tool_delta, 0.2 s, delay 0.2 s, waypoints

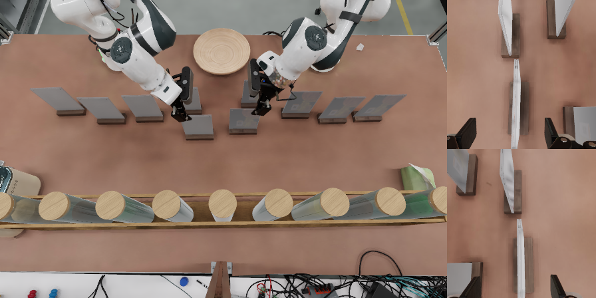R -131 812 462, 37 93 2, 1 1 -100, 75. L 113 813 486, -37 93 -1, -2 0 100, 75. Camera 1046, 0 94 35, 100 0 0

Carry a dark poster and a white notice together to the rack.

R501500501499500499501 L504498500499501500499
